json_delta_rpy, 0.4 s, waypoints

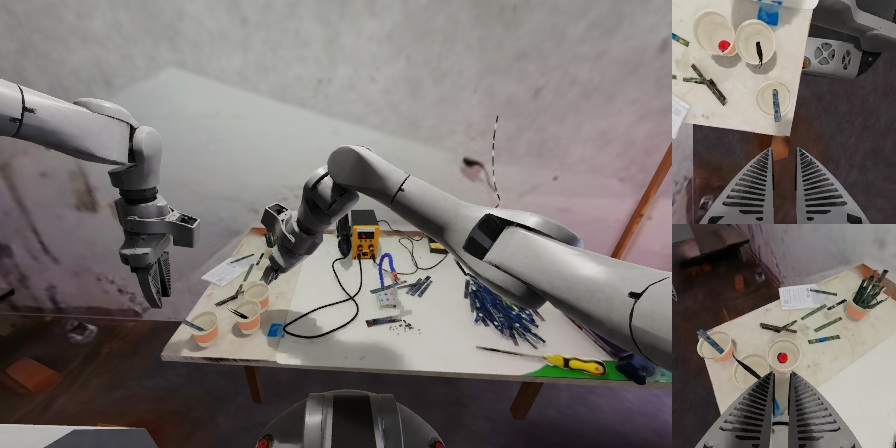R 317 207 145, 32 49 -81, 83 -55 0, 19. L 217 430 166, -1 14 -99, -99 -11 0, 29. Base. Camera -244 23 583, 89 2 -45, 2 -100 -1

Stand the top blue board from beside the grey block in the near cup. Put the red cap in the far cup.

{"right": {"position": {"x": 1.4, "y": -0.6, "z": 2.1}, "rotation": {"roll": 0.2, "pitch": -0.1, "yaw": -0.1}, "grip": 0.15}, "left": {"position": {"x": -0.2, "y": -0.1, "z": 0.0}, "grip": 0.25}}
